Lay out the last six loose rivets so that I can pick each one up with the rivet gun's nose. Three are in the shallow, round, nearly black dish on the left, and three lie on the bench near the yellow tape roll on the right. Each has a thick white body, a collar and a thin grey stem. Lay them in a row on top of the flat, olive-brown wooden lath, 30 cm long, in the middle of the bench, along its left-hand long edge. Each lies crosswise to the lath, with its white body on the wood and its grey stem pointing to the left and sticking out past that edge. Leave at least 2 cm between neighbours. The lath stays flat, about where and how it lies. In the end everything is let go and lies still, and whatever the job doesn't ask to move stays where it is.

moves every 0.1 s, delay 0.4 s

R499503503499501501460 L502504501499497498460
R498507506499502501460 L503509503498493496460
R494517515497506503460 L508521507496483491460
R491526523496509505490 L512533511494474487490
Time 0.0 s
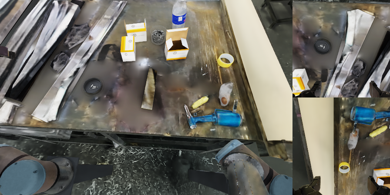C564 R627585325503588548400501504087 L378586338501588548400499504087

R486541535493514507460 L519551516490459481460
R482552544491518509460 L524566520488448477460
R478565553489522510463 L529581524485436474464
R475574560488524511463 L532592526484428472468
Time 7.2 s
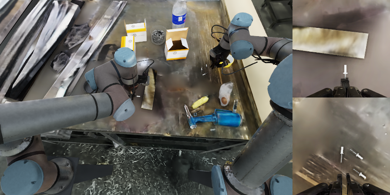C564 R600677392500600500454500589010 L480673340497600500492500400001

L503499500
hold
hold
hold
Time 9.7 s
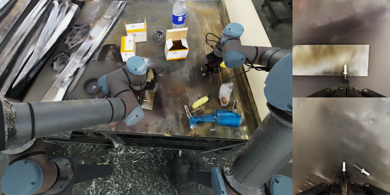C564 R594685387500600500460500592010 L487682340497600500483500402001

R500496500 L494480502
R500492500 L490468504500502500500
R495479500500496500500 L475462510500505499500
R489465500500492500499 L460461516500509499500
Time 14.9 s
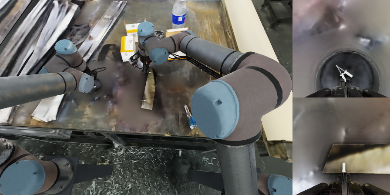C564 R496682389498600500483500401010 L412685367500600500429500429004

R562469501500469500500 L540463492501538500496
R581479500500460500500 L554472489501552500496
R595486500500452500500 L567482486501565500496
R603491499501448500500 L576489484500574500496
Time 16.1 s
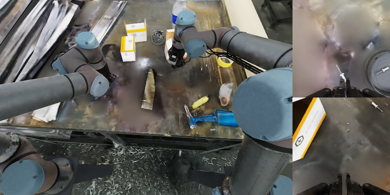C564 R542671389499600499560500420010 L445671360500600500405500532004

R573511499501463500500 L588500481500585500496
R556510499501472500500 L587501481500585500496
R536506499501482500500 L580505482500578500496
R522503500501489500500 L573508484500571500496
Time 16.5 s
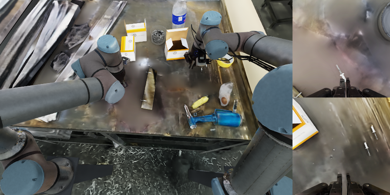C564 R565672388500600499587500450010 L463671356500600500442500582004

R512500500501494500500 L557508487500556500496
R506499501 L544508490500543500496
R503498501 L528505494500527500496
R501498501 L517503496500516500496
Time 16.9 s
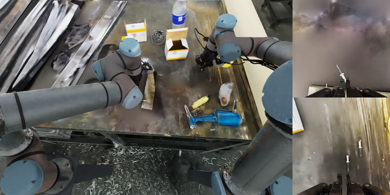C564 R583675388500600499598500479010 L486671351500600500518500598004

R501498501 L509501498500508500496
R500498500 L505500499500504500496
L503499500
hold
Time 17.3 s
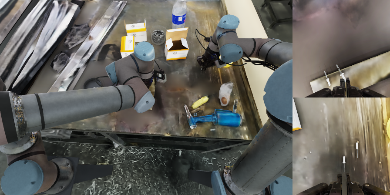C564 R585676388500600500599500483010 L497673348500600499553500585004

hold
hold
hold
hold
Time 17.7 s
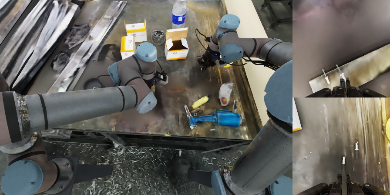C564 R585675388500600500599500483010 L499674348500600499559500581004

hold
R500505502 L499504499500502500496
R501509504 L499508498500504500496
R501515505 L499513497500505500497
R502520506 L498518497500505500496
R502522505 L499520497500504500496
R501524504 L499521498
R501522502 L499520499
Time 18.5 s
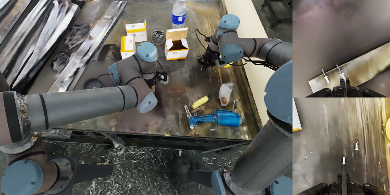C564 R585676388500600500599500483010 L500674348500600499560500580004

R501521501 L499518499
R501516500 L499514499
R501513500 L499511499
R501509500499500500494 L499507499
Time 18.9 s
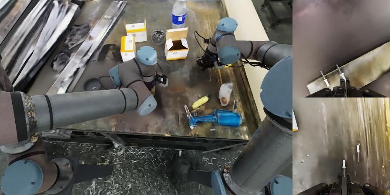C564 R585680389500600500599500483010 L499678347500600499562500578004

R501506500499500500494 L499505500
R501504500499500500490 L499503500500500500514
R501503501500500500490 L499502500500500500513
R501501501500500500494 L499502500500500500513
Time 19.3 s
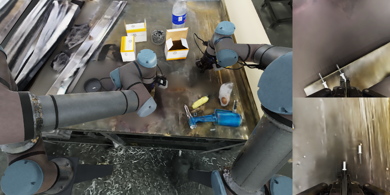C564 R585684390500600500599500483010 L499682347500600499563500578004

L500501500500500500513
R500496501 L500496500500500500509
R500492501 L500491500
R495478500500502500500 L495479501500499500500
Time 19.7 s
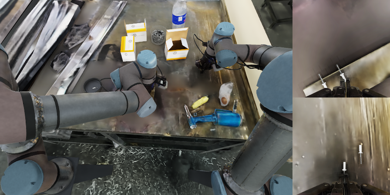C564 R585685389500600500599500483002 L499682347500600499563500578005

R490465498500504500499 L491467502500497500500
R473456497500513500499 L475462507501492500493
R457453495500521500499 L460461510501487500493
R434461492500532500499 L438469515501479500493
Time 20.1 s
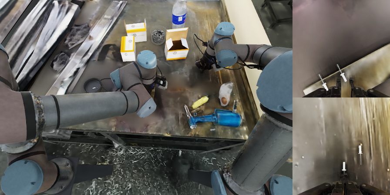C564 R585685390500600500599500483001 L499683347500600499563501578017

R416470490500541500499 L419479518500473500490
R403480488500548500499 L404487521500469500500
R394488486500552500499 L395493523500466500500
R390493486499554500499 L391496523500464500500
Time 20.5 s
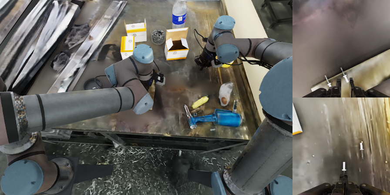C564 R580676389500600499597500474001 L494675348500600500559500581015

R387498485499555501499 L389497524500463500500
R386499485499556501499 L388499524500463500500
R385499484499556501499 L388501524500463500500
R386501484499556501499 L397506521501466500500
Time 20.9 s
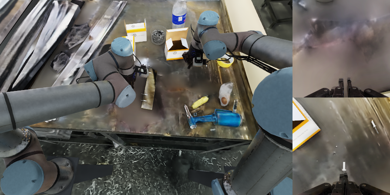C564 R558671387499600499580500440001 L473671353500600500538500593007

R386502484500556501499 L405510519501469500500
R395506485500551501499 L426510515501476500500
R404509486500547501499 L443509512501481500500
R425510489500537501499 L463506508500488500500
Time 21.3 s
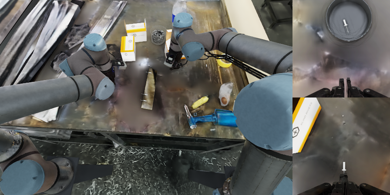C564 R531670384499600499545500411001 L446671359500600499508501600007

R442509491500528500499 L478503505500493500500
R463507494500518500499 L488502502500496500500
R478504496500511500499 L495501501
R488502497500506500499 L498500500
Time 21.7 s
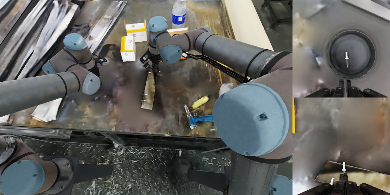C564 R506672381498600500503500400001 L427674363500600500486500599007

R494501498
R497500498
R498500499
hold
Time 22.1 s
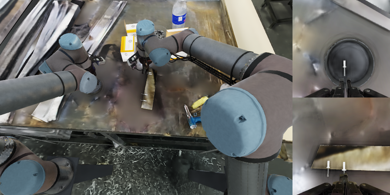C564 R495673380497600501484500401001 L423675364500600500482500598007

hold
hold
hold
hold
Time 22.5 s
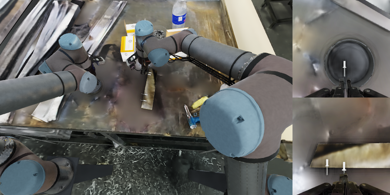C564 R494674379497600501482500402001 L422675364500600500481500598007

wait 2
R501503500 L498504500
R501507500 L495508500500499500500
R501512500 L494515499
R501517500 L493520499
R501520500 L494523499
R500521500 L496525500
R500520500 L497523500
R500518500 L498520500
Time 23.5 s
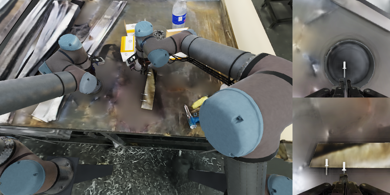C564 R494675379497600501482500402001 L422676364500600500481500598007

R500514500 L499516500
R501511500 L499512500
R501507500 L499509500
R501505500 L499506500
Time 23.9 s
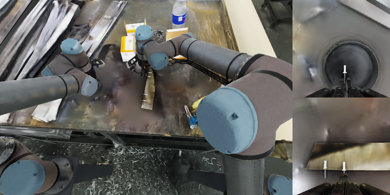C564 R494679379497600501482500402001 L421681364500600500480500598007

R501503500500500500514 L499504500500499500493
R500502500500500500509 L500503500500499500493
R500501500500500500509 L500501500500500500493
R500500500500500500509
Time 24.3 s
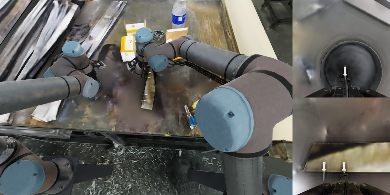C564 R494682379497600501482500402001 L421684364500600500480500598007

R500496500 L500496500
R500491500 L500492500
R505479501500498500500 L501478500500498500500
R509467501500496500500 L503465500500497500500
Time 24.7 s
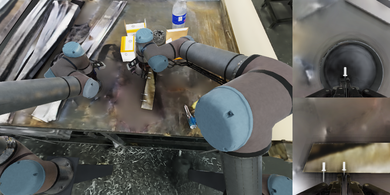C564 R494683379497600501482500402010 L421685364500600500480500598002

R524460505500488500500 L512458501500487499499
R539459507500482500500 L521456500500477499499
R560467511500472500500 L538464499500460499499
R578477512500464500500 L551473498501445499499
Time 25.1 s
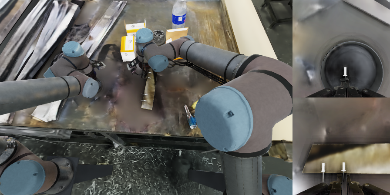C564 R495682379498600500483500401010 L420683363500600500480500598001

R592485514500458500500 L564482497501431499499
R600491515500454499500 L573489496501422499499
R605494516501452499500 L578493495501416499499
R607495517501451499500 L582497495500412500499
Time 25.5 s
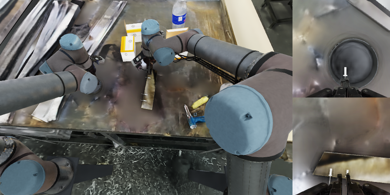C564 R503673381498600500497500400010 L425674363500600500462500593001

R608496517501450499500 L586498494501407500499
R609496517501450500500 L590498494501403500499
R609497517501450500500 L593498494501399500499
R609497517501450500500 L597498494501395500499
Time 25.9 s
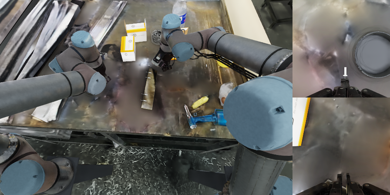C564 R526671384498600499533499406010 L440671363500600501418500558001

R609499517501450500500 L600500494501391500499
R608502517501450500500 L604501493501387500499
R600507515501454500500 L601505493501391501499
R591511514501458500500 L598509493501394501499
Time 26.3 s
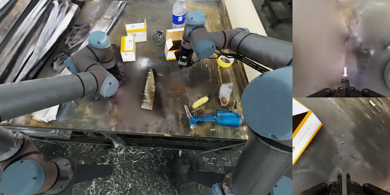C564 R553671389499600499569500427010 L455671362500600501400500501001

R572511511501467500500 L586510493501407501499
R554510508501475500500 L574510494501420501499
R535508505500484500500 L557509495500438501499
R520505503500491500500 L541506496500456500499
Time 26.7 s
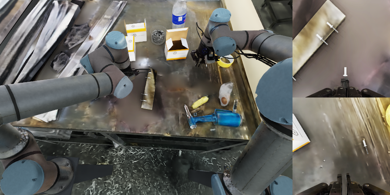C564 R578672393499600499592500461010 L472671361499600501418500442001

R510502502500495500500 L525504497500474500499
R505501501 L514501498500487500499
R502500501 L507500499500494500499
L504499499
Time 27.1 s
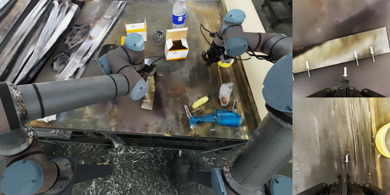C564 R593674395500600500599500483010 L487673360497600501466500406001

L502499499
L502499499
hold
hold
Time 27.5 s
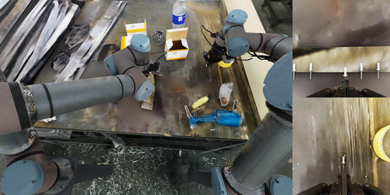C564 R595675395500600499599500486010 L491674360497600500482500402001

hold
hold
hold
R500504501 L498504501
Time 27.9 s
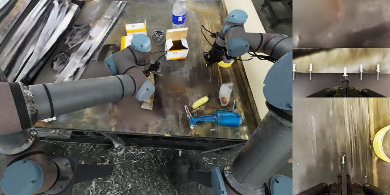C564 R595675395500600499599500487010 L492674359497600500483500402001

R500508503 L497507501
R500514505 L497513501
R500519506500501500500 L496518501
R500522505 L496521501
R500524503 L497522500
R500522502 L498520500
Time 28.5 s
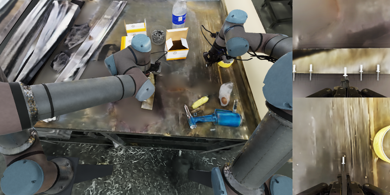C564 R595676395500600499599500486010 L492674359497600500482500402001

R500520500 L498518500
R500516499 L499514500
R500512499 L499511500
R500508499500500500494 L499508500
